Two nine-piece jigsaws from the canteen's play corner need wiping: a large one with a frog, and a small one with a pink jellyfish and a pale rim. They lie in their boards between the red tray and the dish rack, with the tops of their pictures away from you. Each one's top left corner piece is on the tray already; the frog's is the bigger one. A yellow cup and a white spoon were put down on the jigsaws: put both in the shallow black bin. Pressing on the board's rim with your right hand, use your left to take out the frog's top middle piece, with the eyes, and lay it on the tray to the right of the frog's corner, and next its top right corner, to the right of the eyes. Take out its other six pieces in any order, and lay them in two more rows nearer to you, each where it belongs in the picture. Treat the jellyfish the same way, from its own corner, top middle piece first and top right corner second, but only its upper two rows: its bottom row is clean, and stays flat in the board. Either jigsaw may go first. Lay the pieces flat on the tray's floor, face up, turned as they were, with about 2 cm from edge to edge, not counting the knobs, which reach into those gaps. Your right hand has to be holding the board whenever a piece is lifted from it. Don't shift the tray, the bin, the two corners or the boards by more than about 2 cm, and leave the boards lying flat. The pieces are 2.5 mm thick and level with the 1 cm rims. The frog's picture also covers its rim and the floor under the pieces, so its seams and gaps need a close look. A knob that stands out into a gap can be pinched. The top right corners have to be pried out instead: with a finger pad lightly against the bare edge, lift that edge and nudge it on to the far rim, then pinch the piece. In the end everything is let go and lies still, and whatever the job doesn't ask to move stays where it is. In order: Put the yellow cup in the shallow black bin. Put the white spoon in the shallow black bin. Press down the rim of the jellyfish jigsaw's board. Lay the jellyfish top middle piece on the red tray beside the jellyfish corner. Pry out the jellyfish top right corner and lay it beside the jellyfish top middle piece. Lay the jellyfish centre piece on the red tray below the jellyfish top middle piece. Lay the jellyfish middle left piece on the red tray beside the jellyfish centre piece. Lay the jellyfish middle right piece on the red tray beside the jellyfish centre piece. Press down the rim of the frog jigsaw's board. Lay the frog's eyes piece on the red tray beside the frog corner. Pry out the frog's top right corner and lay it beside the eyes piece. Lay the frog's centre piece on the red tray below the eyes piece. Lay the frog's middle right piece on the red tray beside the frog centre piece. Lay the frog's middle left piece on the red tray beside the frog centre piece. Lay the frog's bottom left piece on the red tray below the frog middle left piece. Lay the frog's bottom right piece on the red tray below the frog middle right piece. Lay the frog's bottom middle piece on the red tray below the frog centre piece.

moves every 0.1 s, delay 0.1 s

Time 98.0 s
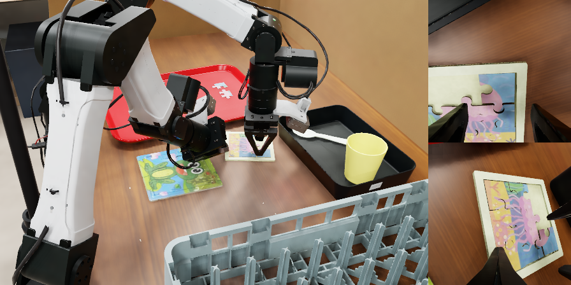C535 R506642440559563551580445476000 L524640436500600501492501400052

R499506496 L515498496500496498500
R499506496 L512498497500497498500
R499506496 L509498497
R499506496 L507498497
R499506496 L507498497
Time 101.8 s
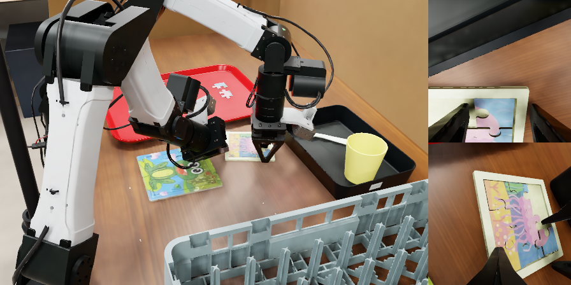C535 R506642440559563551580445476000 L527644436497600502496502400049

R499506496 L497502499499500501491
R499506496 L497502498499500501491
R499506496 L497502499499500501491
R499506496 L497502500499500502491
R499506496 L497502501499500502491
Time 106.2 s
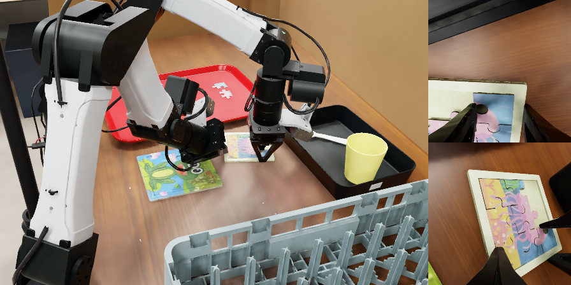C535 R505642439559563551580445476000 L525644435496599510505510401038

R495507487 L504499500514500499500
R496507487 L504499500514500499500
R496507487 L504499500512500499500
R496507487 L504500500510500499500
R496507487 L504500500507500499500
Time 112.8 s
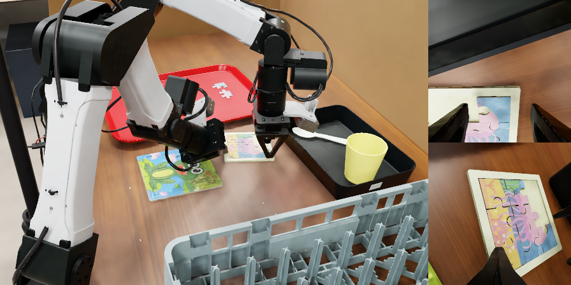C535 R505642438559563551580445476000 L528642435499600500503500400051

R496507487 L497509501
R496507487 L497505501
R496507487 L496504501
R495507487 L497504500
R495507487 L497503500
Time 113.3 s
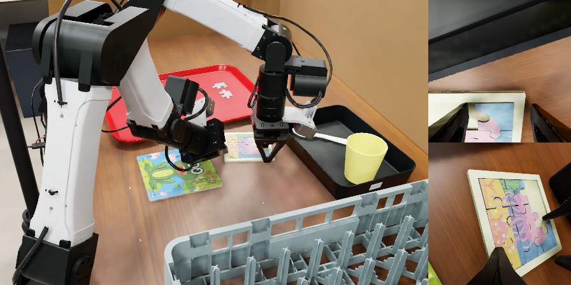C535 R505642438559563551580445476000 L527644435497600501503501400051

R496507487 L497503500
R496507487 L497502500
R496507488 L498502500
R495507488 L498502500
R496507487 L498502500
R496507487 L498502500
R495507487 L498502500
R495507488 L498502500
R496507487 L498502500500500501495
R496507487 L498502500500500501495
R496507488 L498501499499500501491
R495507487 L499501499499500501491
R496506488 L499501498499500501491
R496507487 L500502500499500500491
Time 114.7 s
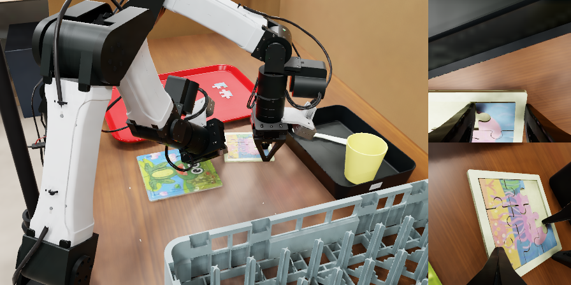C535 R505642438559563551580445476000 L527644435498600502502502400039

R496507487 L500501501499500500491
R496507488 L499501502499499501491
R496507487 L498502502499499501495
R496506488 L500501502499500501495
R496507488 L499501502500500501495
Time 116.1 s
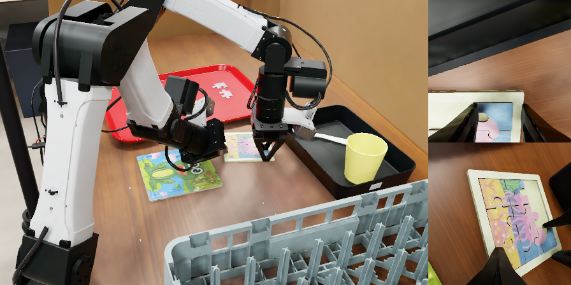C535 R505642438559563551580445476000 L527644435498600501502501400039

R495507488 L501502503502500500495
R496506488 L501501504505500500488
R496507487 L501501502507500500494
R496507488 L501500500509500500500
R496507487 L502500502512499500500
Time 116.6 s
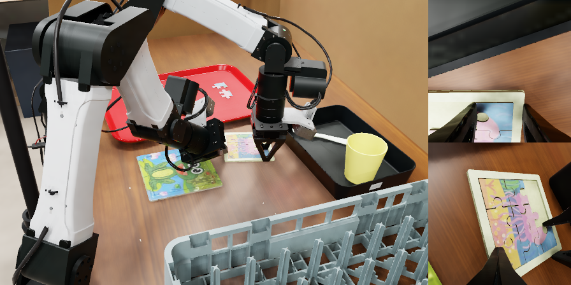C535 R505642438559563551580445476000 L527644435497600503502503400038

R496507488 L502499503513499500500
R496507487 L503498503513499499500
R496507487 L503498503513499499500
R495507488 L503498503512499499500
R495507488 L503499502512499499500
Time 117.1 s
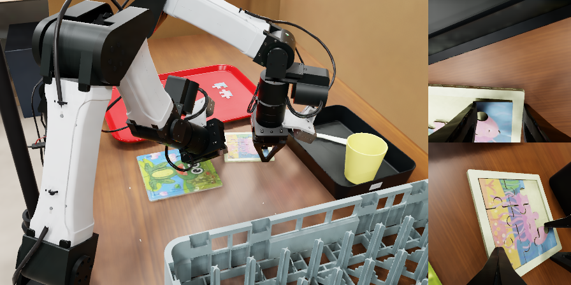C535 R505642438559563551580445476000 L527644435496599514502514401038

R496507487 L503499502510499499500
R496507487 L503499502509499499500
R496507487 L503500502507499499500
R496507488 L503500502505499499500
R496507487 L503500503504499499500
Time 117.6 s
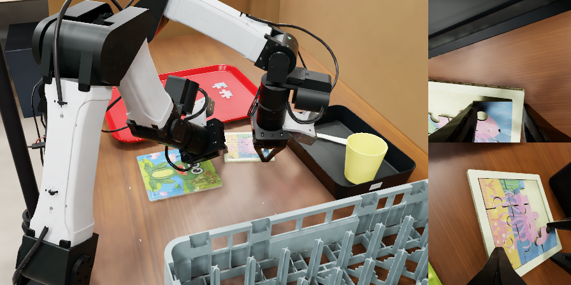C535 R505642438559563551580445476000 L527644435496598522502522402038

R495506488 L503500503504499499500
R495507488 L503501502503499499500
R496507488 L503501502503500499500
R496507488 L503501501
R496507488 L503501501
R496506488 L503501502503502499500
R496506488 L504501502503504499500
R496507488 L504501503502507499500
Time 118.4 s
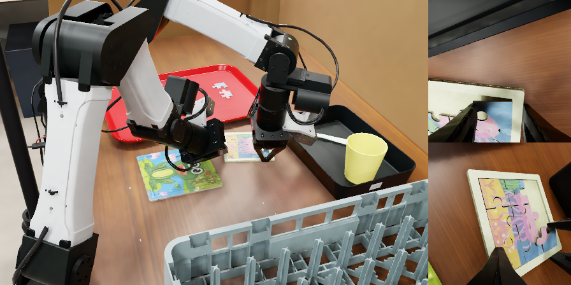C535 R505642438559563551580445476000 L527644435496597523502523403038

R496506488 L503501503502510500500
R496507488 L502501502502511500500
R495507488 L502501503502512500500
R495507488 L502501503502511500500
R496507488 L501501502502510500500
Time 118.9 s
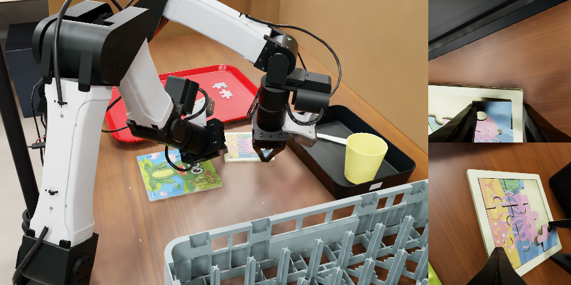C535 R505642438559563551580445476000 L527644435498597524494524403038

R496507488 L501501502502508500500
R495507487 L501501502501507500500
R496507488 L501501502501506500500
R496507487 L501501502501505500500
R496507488 L500501502501505500500
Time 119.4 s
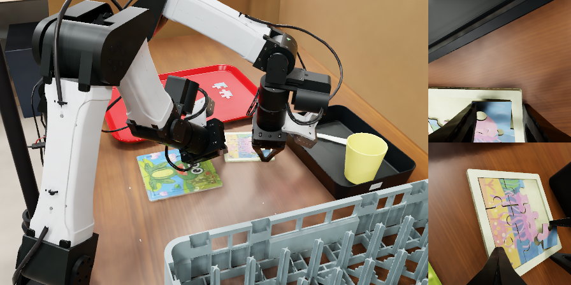C535 R505642438559563551580445476000 L527644435499597524491524403039

R495507488 L501501502501505500500
R495507488 L501501502501505500500
R496507488 L501501502501504500500
R496507488 L501501502501507500500
R495507488 L501501502501509500500
R495507488 L501501502501512500500
R496507487 L501501503501513500500
R496507488 L501501503500512500500
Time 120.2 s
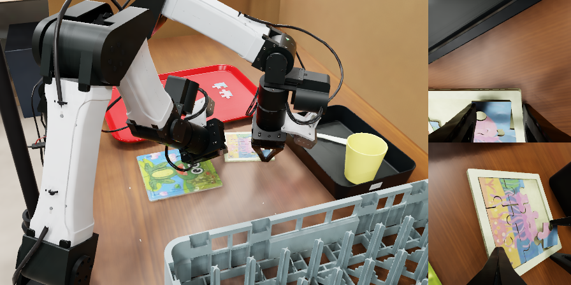C535 R505642438559563551580445475000 L528644435500597524486524404039

R495507487 L501501503499511501500
R495507487 L501502503497509501500
R496507487 L500502503495507502500
R496507487 L500503503492506502500
R495507487 L500503503491505503500
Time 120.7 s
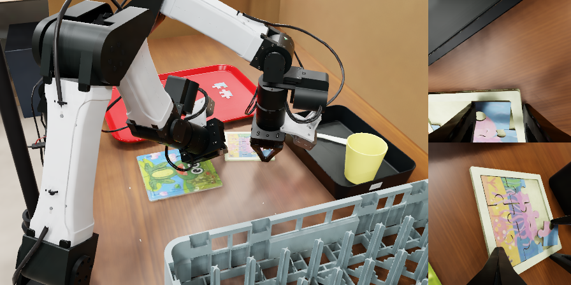C535 R505642438559563551580445475000 L528644435501598522481521404040

R495507488 L500503503492505502500
R496507488 L500502503495504501500
R496507488 L500502503496504501500
R496507489 L500501503497504501500
R496506490 L500501503498504501500
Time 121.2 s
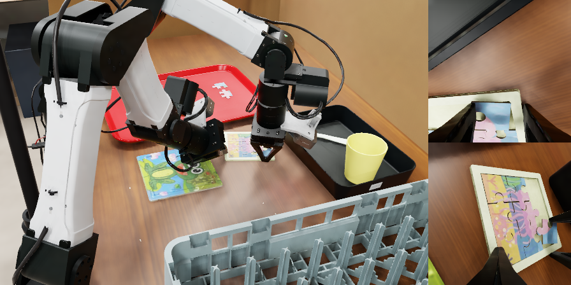C535 R505642438559563551580445476000 L528644435500599517480517403040

R496507490 L500501503498504501500
R497506490 L500501503498504501500
R497506490 L500501503498504500500
R497506493 L500501503498504501509
R498506496 L500501503498504501509
R499505498 L500501502498503501505
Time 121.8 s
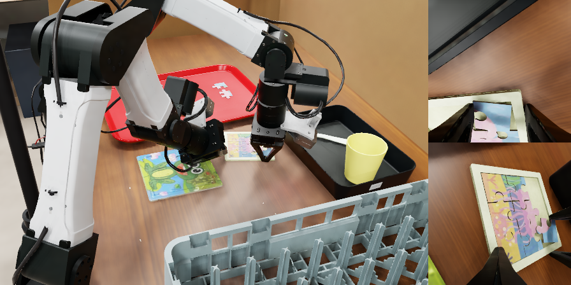C535 R505642438559563551580445476000 L528644436500599517478517404048

R500505501 L499502499498502500500
R500505501 L499502499
R500505501 L499502499
R500505500 L499502499
R500505500 L499502499
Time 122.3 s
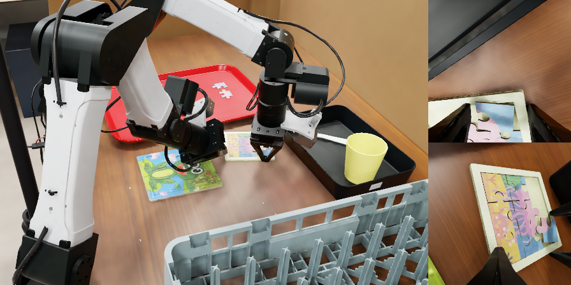C535 R505642438559563551580445476000 L528644436501599517478516404048

R500505500 L502490499497501498500
R500505500 L505478498497501494500
R500505500 L507469498496501492500
R500505500 L508460498496501490500
R500505500 L509458497496501490500
R500505500 L511457497496501489500
R500505500 L510461497498524493500
R500505500 L509466497501547498500
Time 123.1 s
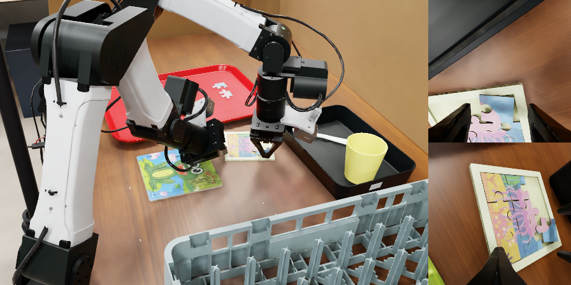C535 R505642438559563551580445476000 L529640436503599516474517405048

R500505500 L508469497503566501500
R500505500 L508469497504576503500
R500505500 L507471498501564501500
R500505500 L507472498498550499500
R500505500 L505474498496538498500
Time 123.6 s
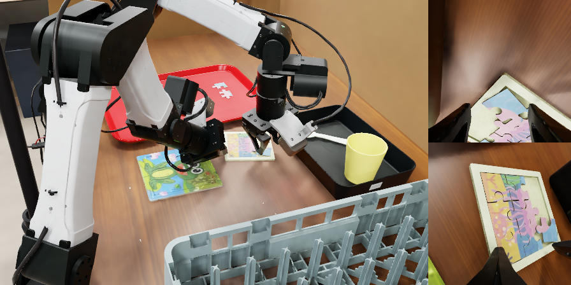C535 R505642438559563551580445476000 L528640437505598517415513449048

R500505500 L504475497494532498500
R500505501 L504476495492529497500
R500505500 L504477494491527497500
R500505500 L503479494491527497500
R500505500 L505479493491525496500
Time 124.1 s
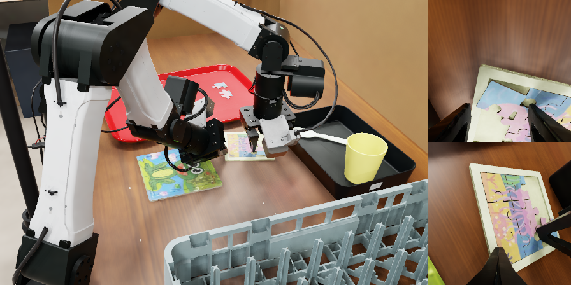C535 R505642438559563551580445476000 L525643440501599513402504480048

R500505500 L506477492492520495500
R500505500 L506478492492518495500
R500505500 L505480493492517496500
R500505500 L504482494492517496500
R500505500 L504483495492519497500
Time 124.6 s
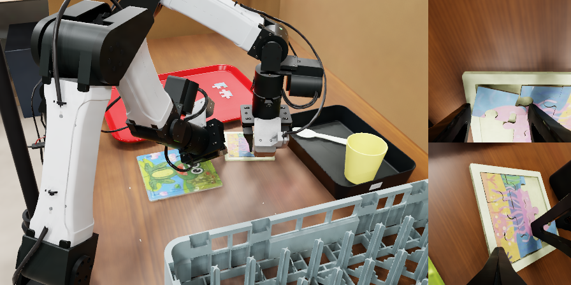C535 R505642438559563551580445476000 L525643440501600509400501502048

R500505500 L503485494492522498500
R500505500 L503485493492517498500
R500505500 L504485492493511497500
R500505500 L505485491493507497500
R500505500 L504485491493504496500
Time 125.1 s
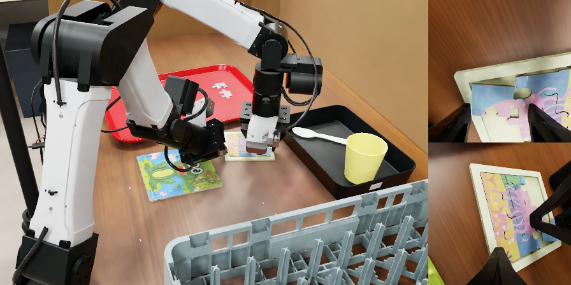C535 R505642438559563551580445476000 L525643441501600508402500518048

R500505500 L505485490493503496500
R500505500 L504485490493502496500
R500505500 L504485490494502497500
R500505500 L504485493495501497500
R500505500 L505486496497500496500
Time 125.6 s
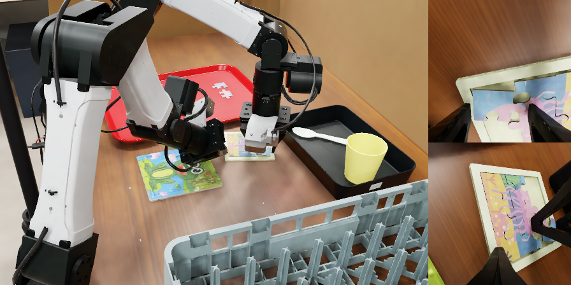C535 R505642438559563551580445476000 L525643439501600502402501520048

R500505500 L505487498499500496500
R500505500 L503492500
R500505500 L501498501
R500505500 L500502501
R500505500 L500502501
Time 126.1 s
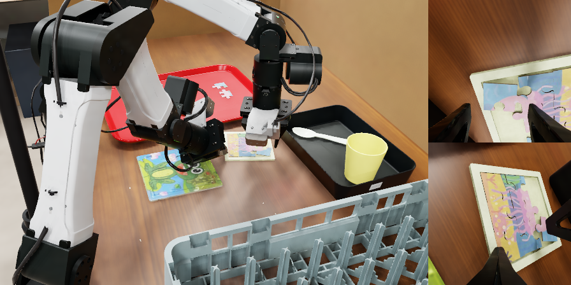C535 R505642438559563551580445476000 L526639439504600501402504520048

R500505500 L500502501
R500505500 L500502501
R500505500 L500502501
R500505500 L500502502
R500505500 L500502502
R500505500 L500502501
R500505500 L500502501
R500505500 L500502501
R500505500 L500502501
R500505500 L499502501
R500505500
R500505500 L499503501500502501500
R500505500 L498503502500504501500
R500505500 L498504502500504501500
